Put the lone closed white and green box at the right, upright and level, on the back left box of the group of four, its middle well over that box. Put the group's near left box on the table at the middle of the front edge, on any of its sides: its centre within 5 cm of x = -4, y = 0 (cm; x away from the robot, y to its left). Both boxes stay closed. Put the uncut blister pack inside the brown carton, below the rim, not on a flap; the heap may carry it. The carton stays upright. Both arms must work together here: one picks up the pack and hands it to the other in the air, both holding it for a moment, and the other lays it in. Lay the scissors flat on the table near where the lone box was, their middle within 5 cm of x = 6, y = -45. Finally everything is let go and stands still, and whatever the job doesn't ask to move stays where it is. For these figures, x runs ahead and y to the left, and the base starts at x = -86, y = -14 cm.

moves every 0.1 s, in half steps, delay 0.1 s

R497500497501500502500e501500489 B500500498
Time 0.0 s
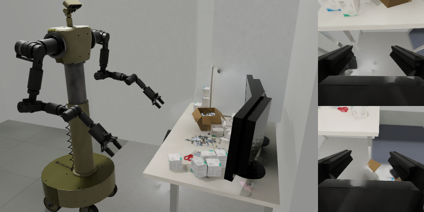C520 R442703611569568476467500406079e315645650 L509706813569570481469505405079e383645856 E500545

R486508496507496508500e500496462
R474506486510494518500e502488425
R457500473513494525500e502476396
R438494462513494532500e503464379
R419488454512496536500e501450375
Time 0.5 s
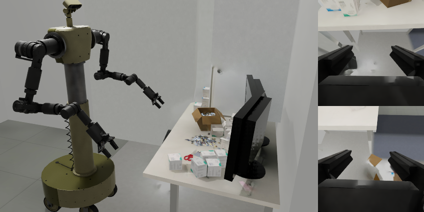C520 R434702605558580485469504405079e316640634 L509706813569570481469505405079e383645856 E500545

R407480450509498537500e500442384
R404474448504502537500e500440401
R416476457502502531500e499448424
R445484475502502518500e498466456
R476496491501500508500e497488484
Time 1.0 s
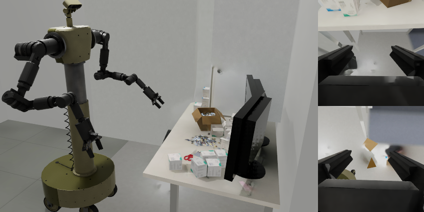C520 R414695592534593488467500406079e316628611 L509706813569570481469505405079e383645856 E500545

R492504503
R496508506
R494508506
R493506504
R495506504
R496506506
R495506504
R495506504
R496506506
R496508506
R493508504
R493506504
R495506504
R496506506
R496506506
R496506506
R495506504
R495506504
R494508506
R494508506
R495506504
R495506504
R496506506
R496506506
R495506504
R495506504 L500500487500504500500e505500496
R496506506 L503494454501512502500e518500490
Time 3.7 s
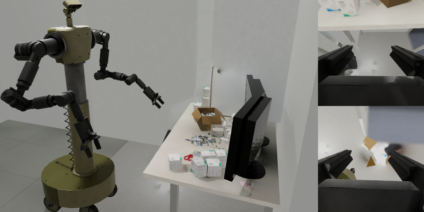C520 R414695593534593488467500406079e316627609 L509706812569570481468505405079e385645855 E500545

R494506506 L506486411503522501500e535500479
R493508504 L504474370502534499500e549498470
R497504503 L495464339504544499500e561494462
R497504503 L488450318508554497500e573490454
R497504503 L478440307511562494500e582482449
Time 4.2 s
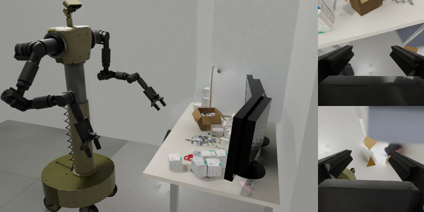C520 R414695593534593488467500406079e316627609 L507697772557571459433512427079e400643846 E500545

R497504503 L463430306511566490500e583476446
R497504503 L449426314513568487500e583468446
R498504501 L440424330516568484500e581462447
L434428356517568482500e575458449
L432436382517564482500e564458453
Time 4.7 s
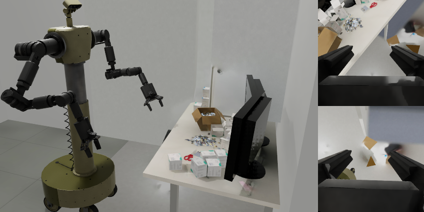C520 R414695593534593488467500405079e316627609 L492680728534573441406531484079e419635834 E500545

L437446408515556482500e555458458
L445456432513546483500e544464468
L460470457511534488500e532472476
L477484476508520493500e520482485
L492494490503506497500e508492493
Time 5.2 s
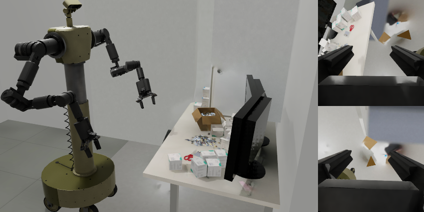C520 R413696593533594488468500405079e316627609 L482671715523576439410541517079e428628826 E500545

hold
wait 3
B505500503
B510499505
B515499508
B518498508
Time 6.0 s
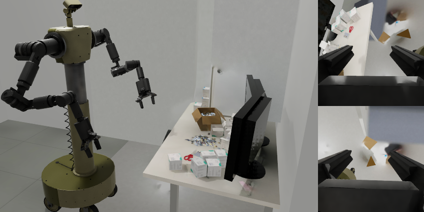C520 R416696593533594489468500405079e319627608 L484671714523576439410541517079e430627826 E500545

B519498509
B519497510
B519497509
B519497509
B520497509
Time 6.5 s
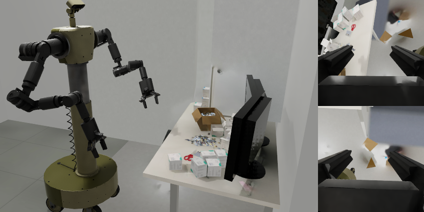C520 R424696592534594489470500405079e326627606 L489671715524576440410541515079e434627825 E500545

B520497509
B520497510
B519497510
B519497510
B519497510
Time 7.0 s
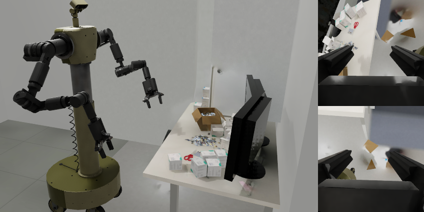C520 R434696592534594490472500404079e336627603 L496671716526576440410541513079e438627825 E500545

B519497509
B519497510
B519497510
B519497509
B519497510
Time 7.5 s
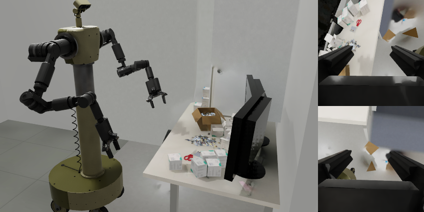C520 R444696591534594491474500403079e346627601 L503671718527576441409541511079e443627825 E500545

B519497510
B519497509
B519497509
B519497509
B519497509
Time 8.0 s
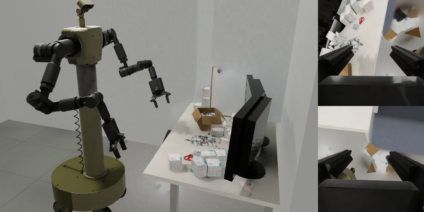C520 R454696591534594492477500403079e355627598 L510671719529576441409541509079e447627825 E500545

B519497510
B519497510
B519497510
B519497510
B519497509
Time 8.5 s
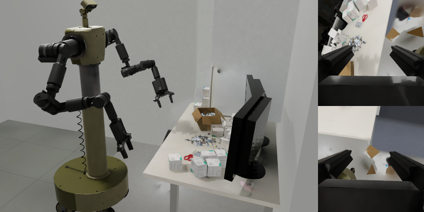C520 R463696592535594493479500402079e364627596 L516671720530576442409541507079e451627825 E500545

B519497509
B519497509
B520497510
B520498510
B520498510
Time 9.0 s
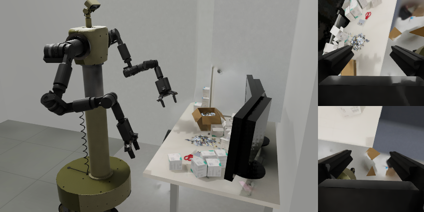C520 R473696592535594493481500402079e373627594 L523671722531576443409541505079e455627824 E500545

B519498509
B519498509
B519498509
B519498509
B519499510
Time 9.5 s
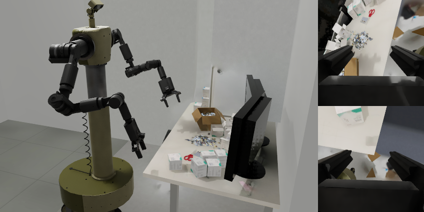C520 R482696592535594494483500401079e383627592 L529671723532576444409541503079e459627824 E500545

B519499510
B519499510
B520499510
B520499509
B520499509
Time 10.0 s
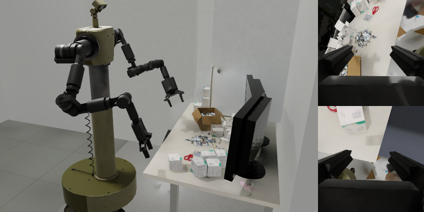C520 R490696593535594495486500401079e391627591 L535671725534576444409541501079e463627825 E500545

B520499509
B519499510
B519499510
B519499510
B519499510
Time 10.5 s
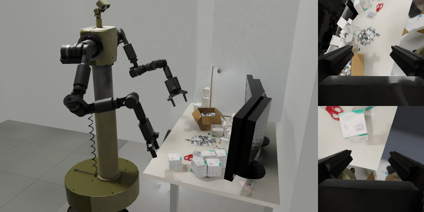C520 R501696594535594496488500401079e402627590 L542671727535576445409541498079e467627825 E500545

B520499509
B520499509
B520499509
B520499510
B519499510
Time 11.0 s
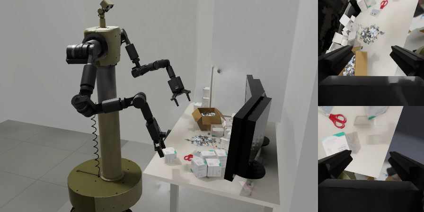C520 R509696595535594496490500401079e410627589 L548671729536576446409541497079e471627825 E500545

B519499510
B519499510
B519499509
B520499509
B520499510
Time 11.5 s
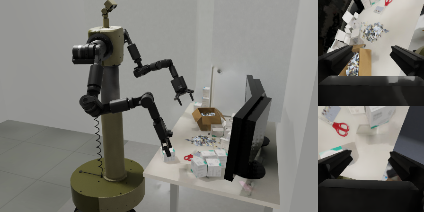C520 R519696597535594497492500400079e421627588 L555671732538576447409541494079e475627826 E500545

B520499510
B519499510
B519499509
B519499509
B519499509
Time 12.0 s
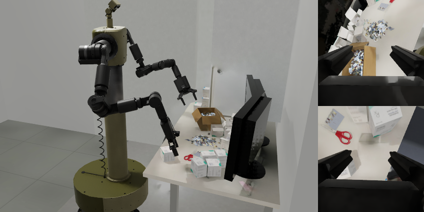C520 R528696599535594498495500400079e430627588 L560671734539576448409541492079e479627827 E500545

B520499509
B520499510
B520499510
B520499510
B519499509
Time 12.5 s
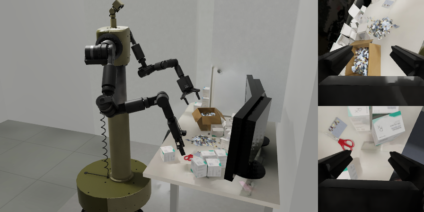C520 R537696601535594499497500400079e439627587 L566671737540576449409541490079e483627828 E500545

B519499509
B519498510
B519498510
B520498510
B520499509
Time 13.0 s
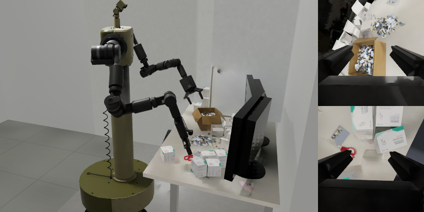C520 R547696603535594500499500400079e450627587 L573671740541576450410541488079e488627828 E500545

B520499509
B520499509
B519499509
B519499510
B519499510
